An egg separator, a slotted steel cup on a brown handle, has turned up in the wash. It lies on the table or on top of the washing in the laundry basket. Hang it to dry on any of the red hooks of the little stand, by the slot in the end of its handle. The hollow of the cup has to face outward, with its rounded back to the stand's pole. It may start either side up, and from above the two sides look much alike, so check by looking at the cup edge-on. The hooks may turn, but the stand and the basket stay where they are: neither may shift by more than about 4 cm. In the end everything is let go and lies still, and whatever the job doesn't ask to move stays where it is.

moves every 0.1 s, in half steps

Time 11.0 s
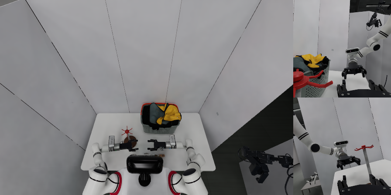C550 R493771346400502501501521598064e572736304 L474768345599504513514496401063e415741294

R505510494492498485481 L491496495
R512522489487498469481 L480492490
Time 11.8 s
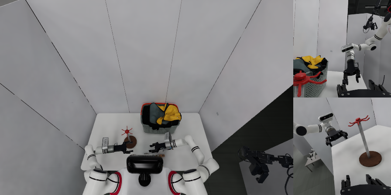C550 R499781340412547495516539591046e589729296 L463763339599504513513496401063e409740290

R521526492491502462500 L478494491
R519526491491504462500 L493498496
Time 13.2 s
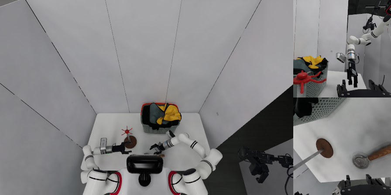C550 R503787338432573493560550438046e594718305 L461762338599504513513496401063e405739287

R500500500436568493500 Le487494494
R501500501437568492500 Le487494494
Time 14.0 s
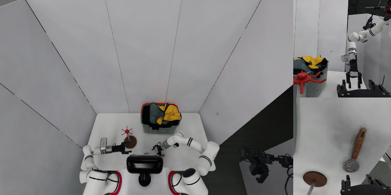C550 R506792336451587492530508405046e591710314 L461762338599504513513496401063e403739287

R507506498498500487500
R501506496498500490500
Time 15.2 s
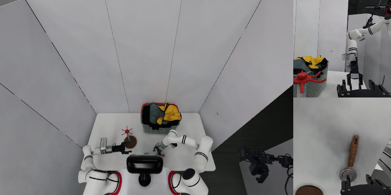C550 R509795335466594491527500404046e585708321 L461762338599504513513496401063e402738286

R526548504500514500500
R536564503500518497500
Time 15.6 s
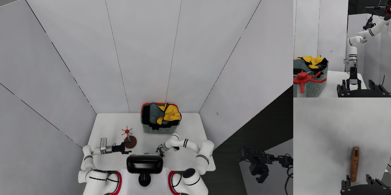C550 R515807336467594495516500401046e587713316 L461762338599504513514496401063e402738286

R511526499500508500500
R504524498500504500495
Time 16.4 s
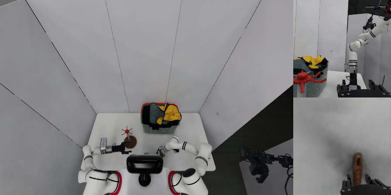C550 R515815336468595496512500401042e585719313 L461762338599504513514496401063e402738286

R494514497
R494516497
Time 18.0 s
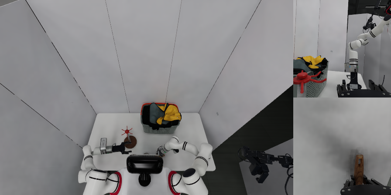C550 R514810336465594497513502401024e588717312 L461762338599504513514496401063e402738286

R490408517521488524490
R483406531524490527490
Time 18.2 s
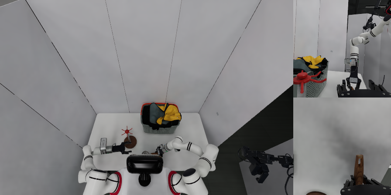C550 R512800338456590503518512402024e593714309 L461762338599504513514496401063e402738286

R472410542524492524490
R461418551525492526490
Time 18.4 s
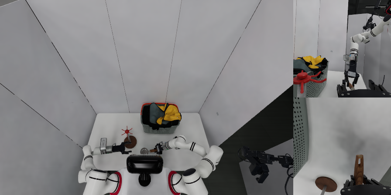C550 R508791343448585509520523405024e596712307 L461762338599504513514496401063e402738286

R457428553527490527490
R475462531537464510490
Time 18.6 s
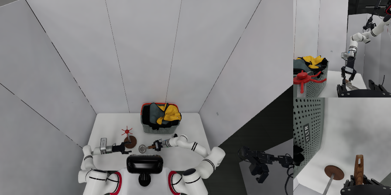C550 R504785348441579514526536410024e597712305 L461762338599504513514496401063e402738286

R493490507549438493490
R500500500552430488490
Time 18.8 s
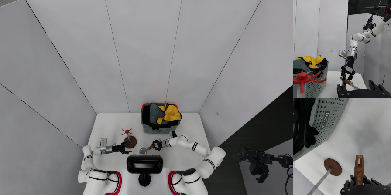C550 R504784348440579515549550429024e597712306 L461762338599504513514496401063e402738286

R499498501552432488490
R499498501553432486490
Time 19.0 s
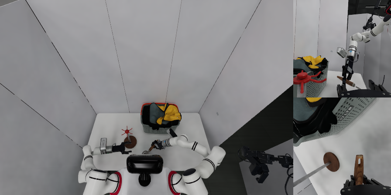C550 R504784348440579515567559455024e598711306 L461762338599504513514496401063e402738286

R497498500553430486490
R497498500552430488490
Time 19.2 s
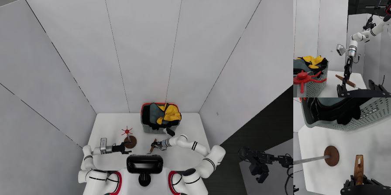C550 R504784348440579515578561489024e598710307 L461762338599504513514496401063e402738286

R497498500552432488490
R500498500552432488490
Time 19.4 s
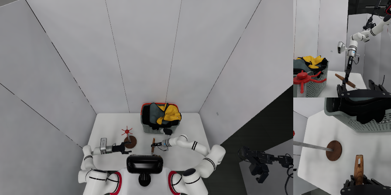C550 R504784348440579515580556522024e598709307 L461762338599504513514496401063e402738286

R499498501555430487490
R499498501552432488490
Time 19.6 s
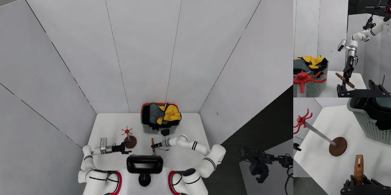C550 R504784348440579515572544554024e598708308 L461762338599504513514496401063e402738286

R499498499552430488490
R472482510541458502490
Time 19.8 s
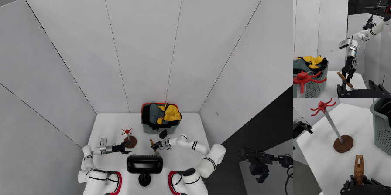C550 R504784348439578516558530576024e598708308 L461762338599504513514496401063e402738286

R447468517529486518490
R459476509518496516490
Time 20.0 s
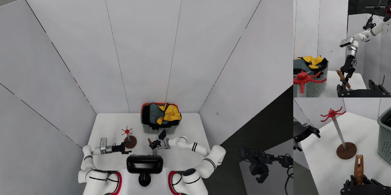C550 R499781350434572520553526581024e598710306 L461762338599504513514496401063e402738286

R458480511515498513490
R443474518522496517490
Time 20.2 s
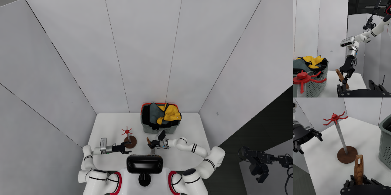C550 R495779352431568524551523583024e597712305 L461762338599504513514496401063e402738286

R443472516519494517490
R446478515518496516490
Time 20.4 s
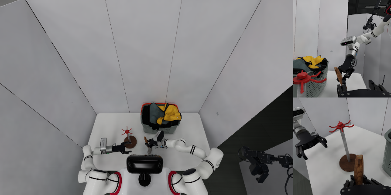C550 R489776354426562527548519585024e596716304 L461762338599504513514496401063e402738286

R437478521524496519490
R445482513519496515490
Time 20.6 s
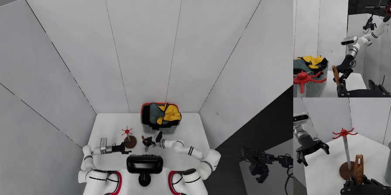C550 R483774356423555531546515588024e593720303 L461762338599504513514496401063e402738286

R450488514516498515490
R448488518519498515490
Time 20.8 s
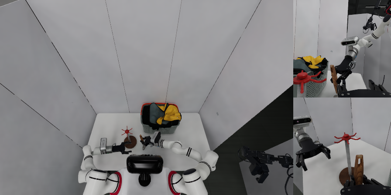C550 R479773358420549534544510589024e591724302 L461762338599504513514496401063e402738286

R451490512515498513490
R462490509512498511490
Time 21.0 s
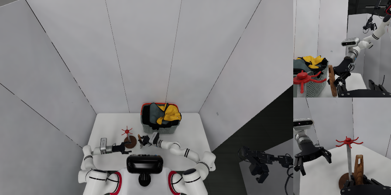C550 R475773359418544536543507590024e588726302 L461762338599504513514496401063e402738286

R469492507510500509490
R472492507512500508490
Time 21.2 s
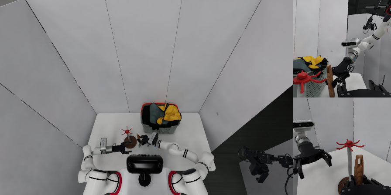C550 R472772360417540538543504590024e587728302 L461762338599504513514496401063e402738286

R475496504510500507490
R480498504507500507490
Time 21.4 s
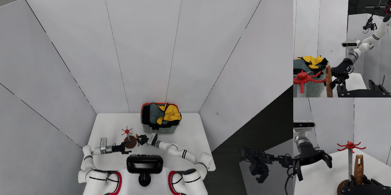C550 R470772361416537539543502590024e585729302 L461762338599504513514496401063e402738286

R483496504506498505490e494496513
R483494506506498505490
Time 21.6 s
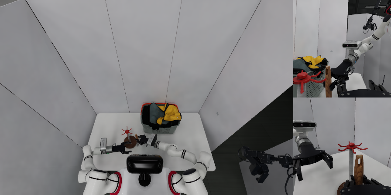C550 R468772361415535540543501591024e585729303 L461762338599504513514496401063e402738286

R483494506507500507490
R485496505507500504490
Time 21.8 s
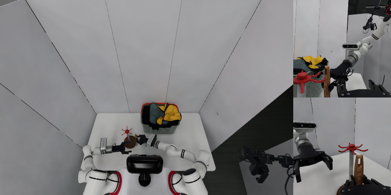C550 R467772362415533541543499590024e584728305 L461762338599504513514496401063e402738286

R489494503
R493494499
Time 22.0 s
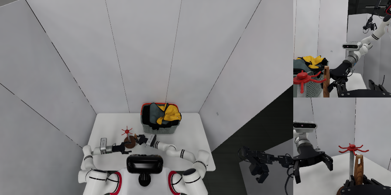C550 R466772362415532541543499590024e583728305 L461762338599504513514496401063e402738286

R497496500
R497496500
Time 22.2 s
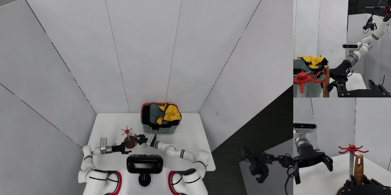C550 R466772362414532541543499590024e583728305 L461762338599504513514496401063e402738286

hold
hold
R490498502
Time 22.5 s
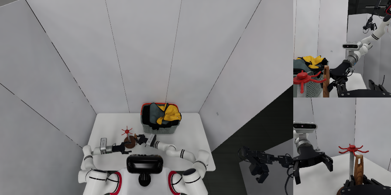C550 R466772362414532541543498590024e583729305 L461762338599504513514496401063e402738286

R483498504
R479498505497500503490
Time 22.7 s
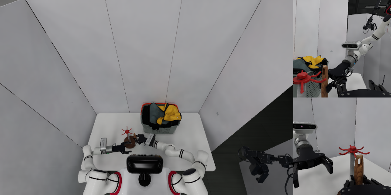C550 R464771363414532541543499590024e581730305 L461762338599504513514496401063e402738286

R479502505e484498518
R478498507
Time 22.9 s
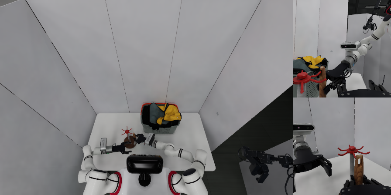C550 R463772364414532541543501590024e580730307 L461762338599504513514496401063e402738286

R478498504
R480498507
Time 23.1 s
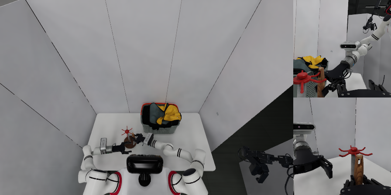C550 R461772364414532541543500590024e578730307 L461762338599504513514496401063e402738286

R482498505
R487498505
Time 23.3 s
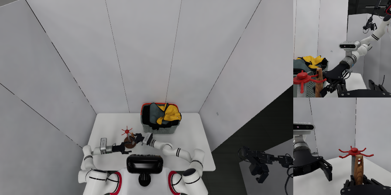C550 R459772365414531541543500590024e577731308 L461762338599504513514496401063e402738286

R489502503
R489506503
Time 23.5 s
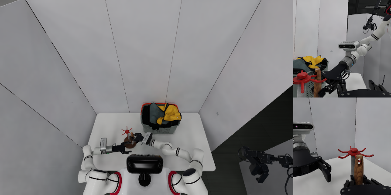C550 R458772366414532541543499590024e576731308 L461762338599504513514496401063e402738286

R489508498
R492510500
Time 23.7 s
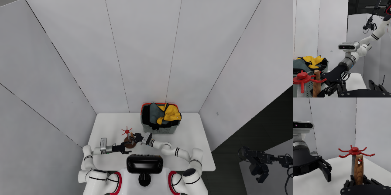C550 R458773366414531541543500590024e575731309 L461762338599504513514496401063e402738286

R494506500
hold
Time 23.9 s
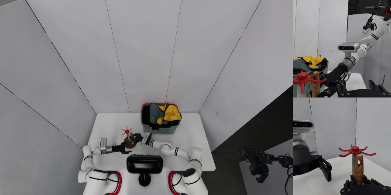C550 R457774366414531541543500591024e575730310 L461762338599504513514496401063e402738286

hold
hold
R499500499500500500522
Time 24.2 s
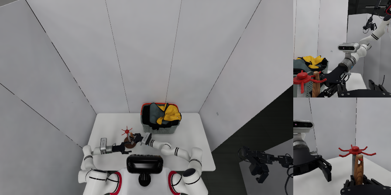C550 R457774366414531540543500591025e574730310 L461762338599504513514496401063e402738286

R499500499500500500522
R499500499500500500517
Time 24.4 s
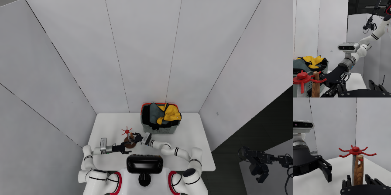C550 R457774366414531540542500591043e574731310 L461762338599504513514496401063e402738286

hold
hold
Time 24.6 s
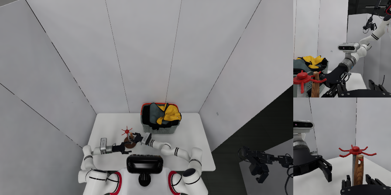C550 R457774366414531540543500591044e574731310 L461762338599504513514496401063e402738286

hold
hold
R525490487
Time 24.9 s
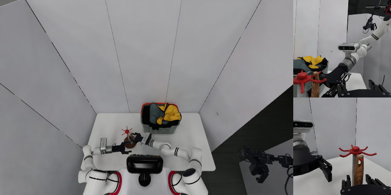C550 R457773365414531540542500591044e575731309 L461762338599504513514496401063e402738286

R544484481
R553490486e547482484
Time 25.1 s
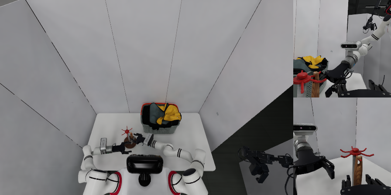C550 R462771363414531540542500591044e579730307 L461762338599504513514496401063e402738286

R532498491
R524500492
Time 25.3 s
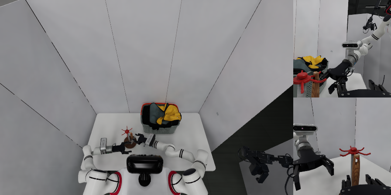C550 R464770362414531540542500591044e582729306 L461762338599504513514496401063e402738286

R526496489
R528498490
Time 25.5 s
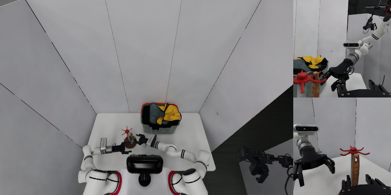C550 R467770361414531540542499591044e585728305 L461762338599504513514496401063e402738286

R522498493
R517498494
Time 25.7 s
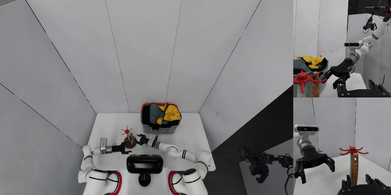C550 R469769360414531540542499591044e586727304 L461762338599504513514496401063e402738286

R515498495
R517500494
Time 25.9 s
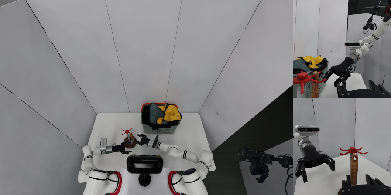C550 R470769359414531540542499591044e588726303 L461762338599504513514496401063e402738286

R517500494
R515500495
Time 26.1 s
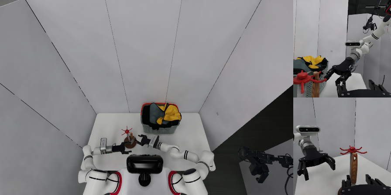C550 R471768359414531540542499591044e589725303 L461762338599504513514496401063e402738286

R510500498
R504502498
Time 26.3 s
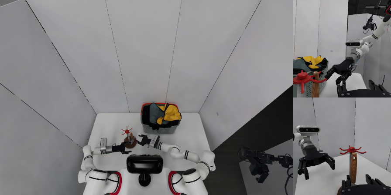C550 R472768359414531541542499591044e589725303 L461762338599504513514496401063e402738286

hold
hold
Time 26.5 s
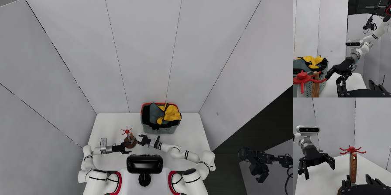C550 R472768359414531541542499591044e589725303 L461762338599504513514496401063e402738286

hold
hold
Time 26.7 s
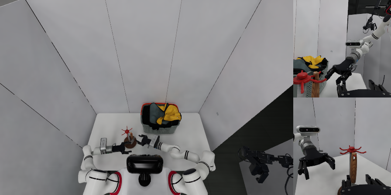C550 R472768359414531541542499591044e589725303 L461762338599504513514496401063e402738286

hold
hold
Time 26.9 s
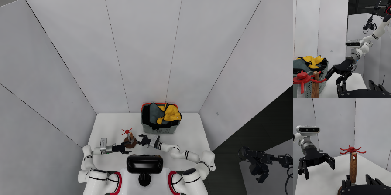C550 R472768359414531541542499591044e589725303 L461762338599504513514496401063e402738286

hold
hold
